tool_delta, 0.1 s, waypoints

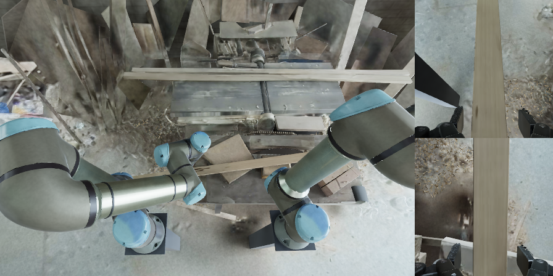R 779 890 449, 9 100 -1, 11 -2 -99, 67. L -156 973 347, -42 90 -6, -11 1 99, 65. Camera 1047, 0 88 48, 100 0 0

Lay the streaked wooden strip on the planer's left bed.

R499500509500499501499 L496499507500500500501
